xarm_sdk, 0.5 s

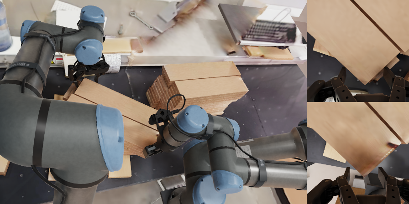R 193 -171 160, 9 2 -100, 20 -98 0, 58. L 520 26 158, -13 -3 -99, -20 98 0, 74. Camera -100 216 1007, 47 -41 -78, -27 -91 32
right.set_servo_cartesian([192.9, -171.2, 160.4, -180.0, -5.3, 11.3])
right.set_gripper_position(559)
left.set_servo_cartesian([520.2, 26.1, 158.4, -179.7, -7.9, -168.7])
left.set_gripper_position(721)

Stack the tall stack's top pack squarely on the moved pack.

right.set_servo_cartesian([205.9, -167.3, 160.7, -180.0, -4.7, 12.1])
right.set_gripper_position(562)
left.set_servo_cartesian([521.4, 39.8, 158.3, -179.8, -8.4, -167.8])
left.set_gripper_position(719)
